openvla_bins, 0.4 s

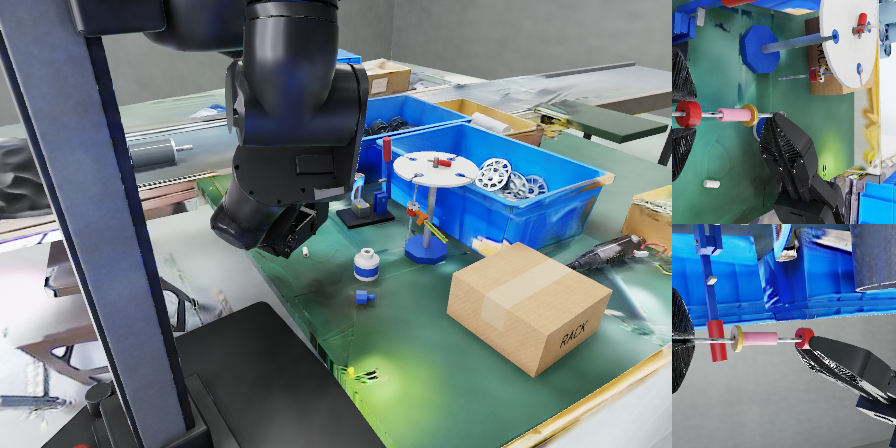R 23 -105 904, 51 -48 71, 5 -81 -59, 3. L -17 -178 991, 33 87 -36, -91 20 -36, 19. Camera 523, 0 -86 -50

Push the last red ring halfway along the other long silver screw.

128 128 128 128 128 128 0 140 144 108 128 128 128 0
